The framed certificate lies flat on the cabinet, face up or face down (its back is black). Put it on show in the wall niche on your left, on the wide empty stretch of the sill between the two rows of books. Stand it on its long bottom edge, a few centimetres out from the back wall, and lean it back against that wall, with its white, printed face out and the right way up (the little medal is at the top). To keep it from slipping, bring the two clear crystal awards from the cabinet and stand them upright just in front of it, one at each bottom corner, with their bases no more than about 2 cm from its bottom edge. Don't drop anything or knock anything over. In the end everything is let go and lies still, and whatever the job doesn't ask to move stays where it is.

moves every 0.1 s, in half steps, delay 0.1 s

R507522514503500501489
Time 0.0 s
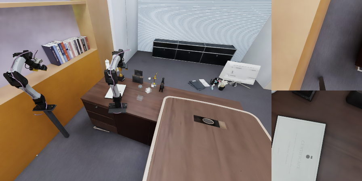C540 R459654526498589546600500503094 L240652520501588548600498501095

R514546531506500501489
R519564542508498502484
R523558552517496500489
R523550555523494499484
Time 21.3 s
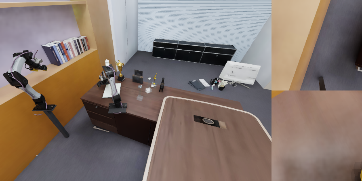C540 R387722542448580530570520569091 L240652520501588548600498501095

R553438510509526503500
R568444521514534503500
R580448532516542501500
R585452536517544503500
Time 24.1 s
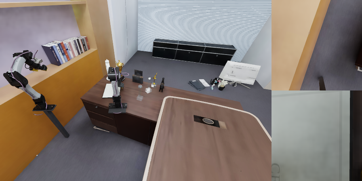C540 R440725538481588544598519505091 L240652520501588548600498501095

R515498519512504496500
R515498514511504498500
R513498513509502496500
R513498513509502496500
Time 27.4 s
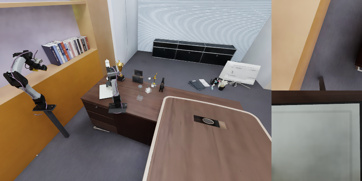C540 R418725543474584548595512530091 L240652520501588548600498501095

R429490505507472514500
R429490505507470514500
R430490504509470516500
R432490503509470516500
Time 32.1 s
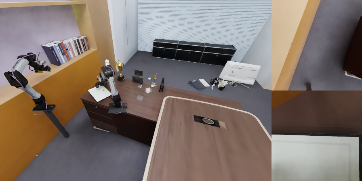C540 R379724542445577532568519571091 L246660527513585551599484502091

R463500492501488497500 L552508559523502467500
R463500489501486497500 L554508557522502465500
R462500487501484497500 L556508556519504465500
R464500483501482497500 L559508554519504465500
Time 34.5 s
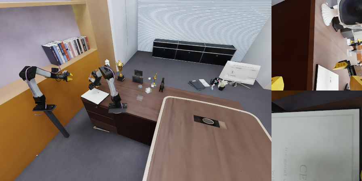C540 R370714517448585505544521587091 L296695551586533539541410487066

R591476477512504472500 L562524481496530469500
R588476476513504474495 L561524475494532470500
R590478475512502472495 L558526472494532473500
R590480472511500473500 L556524469492534474495
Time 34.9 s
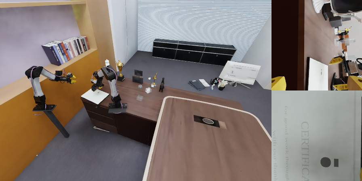C540 R382714509460591504547517586088 L305701549594523526527404489061

R589482470511500473500 L554524465493536476495
R589484468510498472500 L550526463491536477495
R591484469511498470500 L548524464492538478500
R589486468511496470495 L545522467495536482500
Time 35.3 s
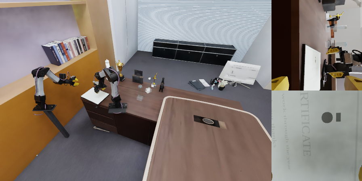C540 R394713501471596502549513586087 L313709544598514510515401495055

R591488467510496472495 L542522466496536483500
R588490469510496472500 L538528467495532486500
R584494474509496474500 L532534468496528488500
R563492486510496479500 L522526475499522491500
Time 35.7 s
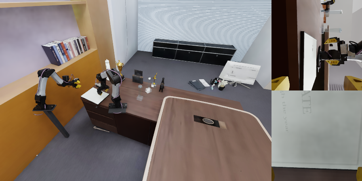C540 R406714493482598500550509586082 L319715539600508494508400499054

R552500494510494483500 L518526480500518493500
R542504501513494487500 L517524486503514493500
R538508503511494488500 L518528488503512493500
R527498511513496491500 L513524487502510496500
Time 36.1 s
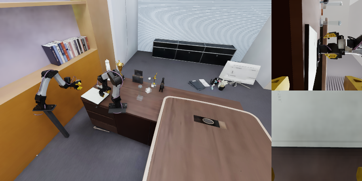C540 R413716488490599498549507587082 L322720537599505488505400501054

R517498518514496495500 L509518489502508496500
R512500518515496497500 L508514494505506497500
R512504518515496497500 L508518494505506497500
R509502523516496499500 L509524492503506498500
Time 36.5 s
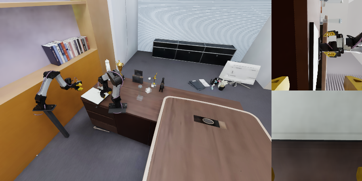C540 R415719486493600497549506587082 L323722536599504486504400501054

R504500527517496500500 L508524490502506499500
R504502527517496500500 L509524492
R504502527516496499500 L507522493
R504496527516496499500 L505518494
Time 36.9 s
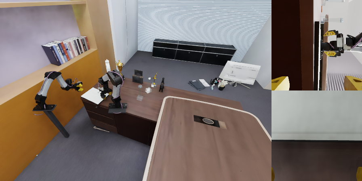C540 R416721486493600497549506587082 L324725536599504485504400501054

R502492528516496499500 L504512492
R502490528516496499500 L504508495
R503490525513496498500 L504506495
R504490524513496498500 L504506495
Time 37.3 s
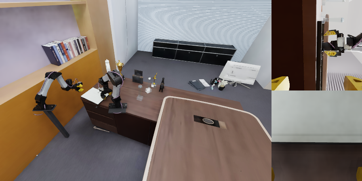C540 R416722486493600498549505587082 L324726536599504485504400501054

R504490524513496498500 L504508495
R503490522512498499500 L503508493
R501490519510500500500 L501506494
R499490513508500502500 L499502496
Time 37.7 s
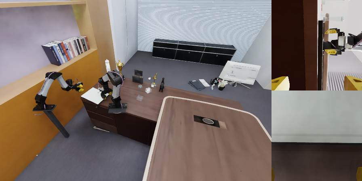C540 R416722487495600501547502588082 L325727535599503484504400501054

R497492509
R496494505
R497496502
R497496502
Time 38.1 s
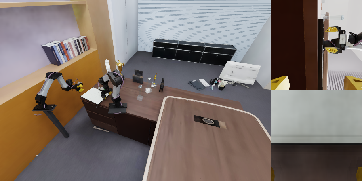C540 R417721489495600504546499589082 L325727535599503483503400500054

R497496502
R497496502
hold
hold
hold
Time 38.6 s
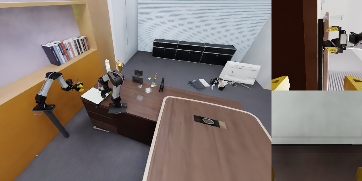C540 R416721489494600504546499589082 L325727535599503483503400500054

hold
R501510494 L499496496
R502518492 L499494491500504500500
R503526486 L499494491
R506534481 L500494493
R508536480 L498494494
R505534482497502499500 L499494496
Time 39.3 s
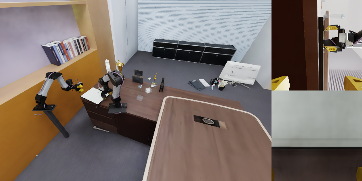C540 R416723488494600505547499588082 L325727534598503482503400499054

R496526491 L499492496
R491520494 L499492496
R486516497 L501492497
R484514499 L500490500
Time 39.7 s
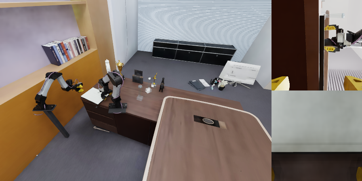C540 R416725488493600505547499588082 L324728534598503482503400500054

R481510504 L501488502
R477506509 L501488502
R475504517500496500500 L501490502
R473506521499492498500 L501494502
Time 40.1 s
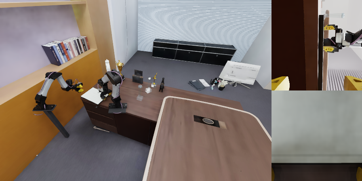C540 R413726489494600504547499588082 L324727534598503481503400500054

R473506524499488498500
R470506528500486500500
R469506529501484502500
R469506529501484502500
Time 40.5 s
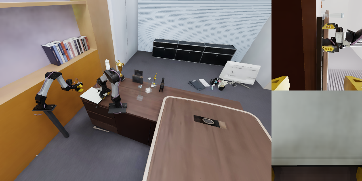C540 R410726493495600504544499590082 L324726534598503481503400500054

R469508529499484503500
R470510528499486503500
R479510519498488501500
R481512515498490501500
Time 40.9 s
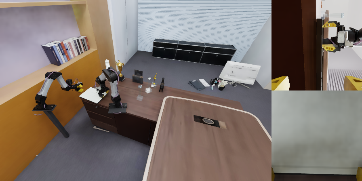C540 R405725497494600504538499593082 L325726534598503481503400500054

R483512514498490501500
R483512514497490499500
R488512508497492499500
R490512507497494499500
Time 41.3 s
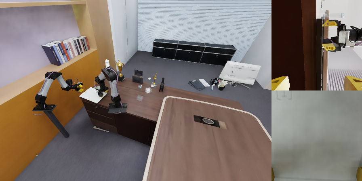C540 R402725500493600504534498594082 L325726534598503481503400500054

R491512504497494499500
R488512508496492498500
R487512509496492498500
R491512504496494498500
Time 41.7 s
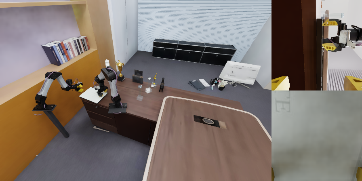C540 R400725502493600504531498595082 L325726534598503481503400500054

R497512499
R501514494
R501514494
R501514494
R501514494
R501512494
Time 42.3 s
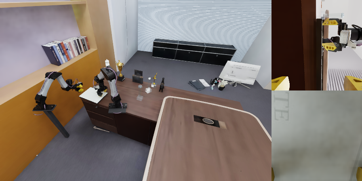C540 R399725503493600504530498595082 L325726534598503481503400500054

R502512496
R504512495
R504512495
R504512495
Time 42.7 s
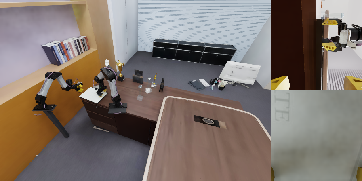C540 R399725503493600503529499596082 L325726534598503481503400500054

R504512495
R504512495
R504512495
R504498495498516501500
R507486495497530502500
R507478495496544505509
R508468494495552506509
R510464493494556509508
R510462493494558509500
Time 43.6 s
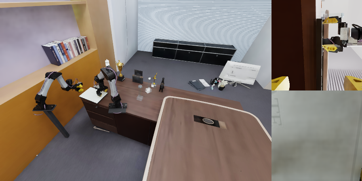C540 R399724503492600503545500589091 L325726534598503481503400500054

R507466493494558509500
R507472493494558509500
R505478494492560510500
R507478493492560510500
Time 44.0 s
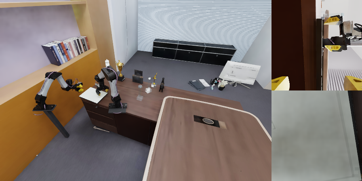C540 R400722503490599504567504575093 L325726534598503481503400500054

R507482493492560510500
R509484492493560507500
R507484493494560509500
R508484494494560509500
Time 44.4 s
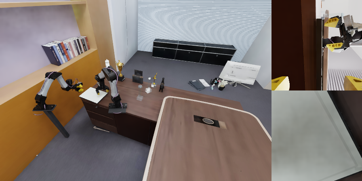C540 R400721503488599504584508554093 L325726534598503481503400500054

R507484495495560511500
R505482497495560511500
R503482498495560511500
R504484499495560511500
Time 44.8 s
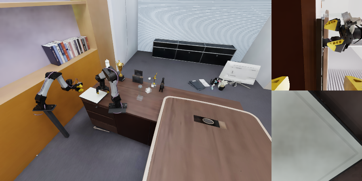C540 R400721502487599504595511530093 L325726534598503481503400500054

R504484499497560509500
R504484499497560509500
R504486499497560509500
R504488499497560509500
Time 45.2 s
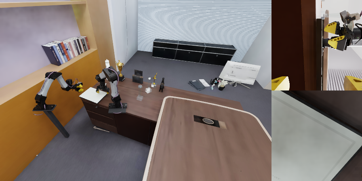C540 R400720502485599504599515503093 L325726534598503481503400500054

R503496501497560509500
R501502502497558509500
R499506503497550509500
R499508503497540507500
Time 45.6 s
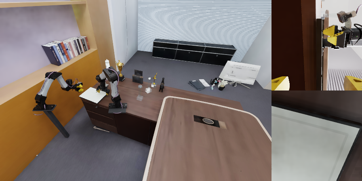C540 R401722501484599505596517477093 L325726534598503481503400500054

R498508504499534506500
R499506503501524504500
R503510501499516503500
R504512499500512500500
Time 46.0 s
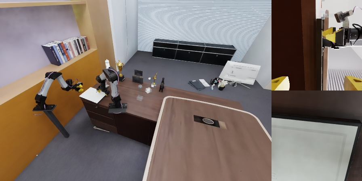C540 R400723502482598506591519463093 L325726534598503481503400500054

R504512499500508500500
R504506499500506500500
R504502499
R504498499
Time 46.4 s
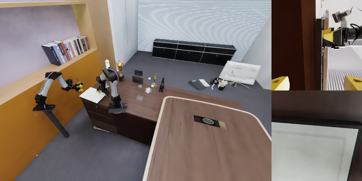C540 R400725502483598506590518461093 L325726534598503481503400500054

R504498499
R504498499
R504498499
R504498499
R504498499
R503498498
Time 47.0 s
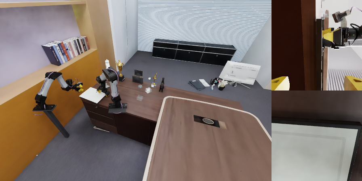C540 R400725502482598506590519460093 L325726534598503481503400500054

hold
hold
hold
hold
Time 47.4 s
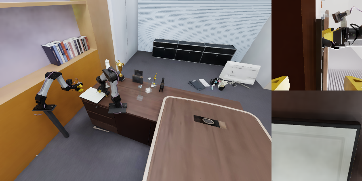C540 R400725502482598507589519459093 L325726534598503481503400500054

R498500504
R491500508
R483500514
R478500520502496499500
R470498528502494499500
R464498532504490502500
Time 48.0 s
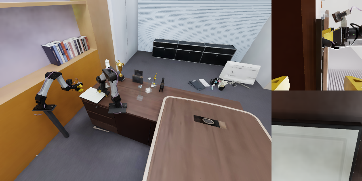C540 R400725503483598506589518459093 L325726534598503481503400500054

R459496536504488502500
R458496534504484502500
R457496532505484504500
R457496532506484505500
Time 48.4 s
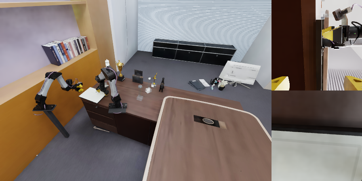C540 R397725506485599504591516461093 L325726534598503481503400500054

R457496529506484505500
R462494526506486505500
R461494524507486507500
R460494523506486508500
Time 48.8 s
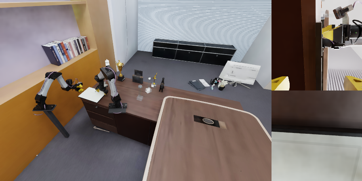C540 R394726508485599504592515464093 L325726534598503481503400500054

R457494525506486508500
R457494525506486508500
R460494520506488508500
R465494517506488508500
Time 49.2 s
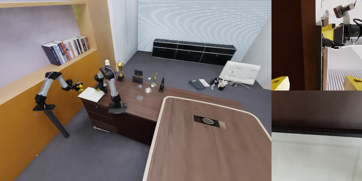C540 R393726509485599504593515466093 L325726534598503481503400500054

R467496515505490507500
R469496514505490507500
R469496514505492507500
R470496513506492508500
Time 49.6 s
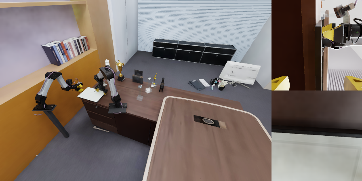C540 R392726510485599504593515467093 L325726534598503481503400500054

R474496511505492507500
R480496509505494507500
R484496509503496505500
R487498506
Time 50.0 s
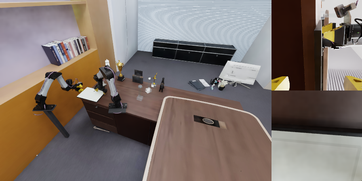C540 R390725511484599505594517470094 L325726534598503481503400500054

R491498504
R496498501
hold
hold
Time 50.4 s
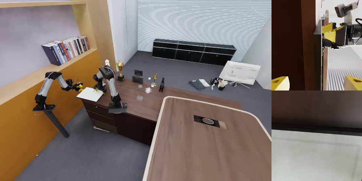C540 R389725512482598506594519471094 L325726534598503481503400500054

hold
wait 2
R517478496503492501500 L515500494499506498500
R530456494507484503500 L529500490498512497500
R548440496511478502500 L542500483499516496500
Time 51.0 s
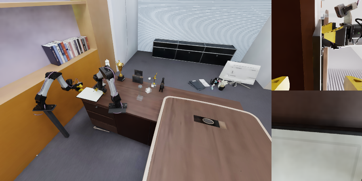C540 R388724512481598506594520473094 L326725534598503480503400499054

R565432496514478503500 L543512478495516496500
R585448497513480498495 L538520474492514498500
R598466491512482492495 L533520477492510498500
R600474490509482489494 L532514480493508500500
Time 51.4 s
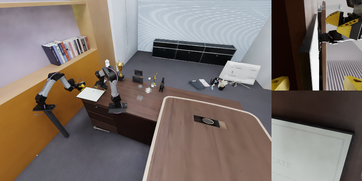C540 R394713514474595514595528485091 L333724532596500472499400498054

R598472491510480490500 L533512485494504499500
R592472493510480490495 L530514487494502502500
R584478488509482492500 L525520490494498502500
R570486486504484492500 L520522494492496503500
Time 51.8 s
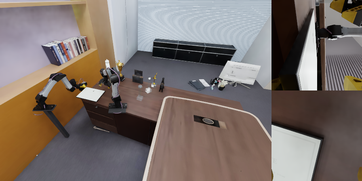C540 R406706516473594521596529495084 L339723529594499467498400497054

R550498480500488493500 L513522501492494503500
R544502479498490494500 L507524503492494503500
R541502479498492494500 L502524503493494505500
R544498482499494496500 L499526503493494505500
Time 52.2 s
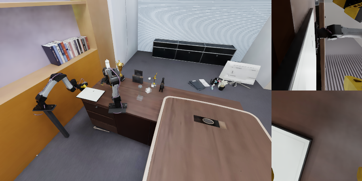C540 R412704517473593523596528502083 L341723528594499467498400498054

R539498483499496496500 L499526503495494503500
R535500481498496497500 L498524501495496503500
R532502480497496495500 L498522501495496503500
R534502482497496495500 L499518498495498503500
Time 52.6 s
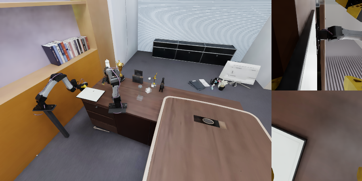C540 R415702518472593525596528505083 L341724529595499468498400499054

R531502481 L499510498
R526504482 L499506498498500501460
R521504481 L498504497498500501460
R518504483 L498504497497500499466
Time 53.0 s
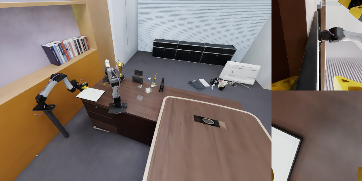C540 R417702518472593524596527507083 L341726529595500469500400500025

R518504483 L498500497500500500485
R518504483 L499498498500500500491
R518504483 L500498500500502500491
R514504485 L500496500500502500491
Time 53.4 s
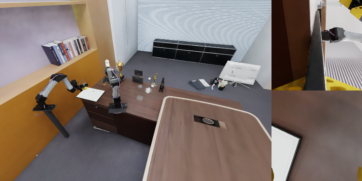C540 R418701517472593524596527508083 L341726529595500470500400500010

R508506487
R504506492
R502504496
hold
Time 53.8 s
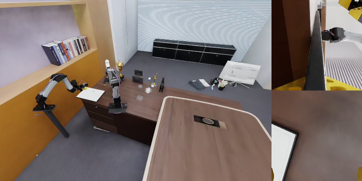C540 R419702515473594523596526506083 L341726529595500470500400500010

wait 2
R522490507508504502500 L489470502502500499491
R542478512515508504500 L480444502503500498491
R556470515521510502500 L466422497508498497491
R556464515524508503500 L457404498514498495491
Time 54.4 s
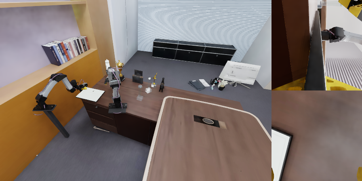C540 R424700516474593527596527503083 L340726527595500470501400502010

R553468510522506500500 L452388504526496489491
R554470509522506500500 L455380509534496486491
R554472501522506497500 L461382510540492487491
R555474496523506494500 L468386507543492488491
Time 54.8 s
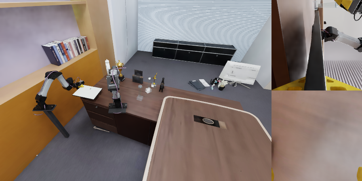C540 R435695518476588541596527499083 L333715527596500474500400497010

R554474490522508490500 L478384510547488487491
R553474485521510488500 L485386517551482486491
R555478481519512485500 L488390521553476488491
R560482481518514483500 L488390525554474487491
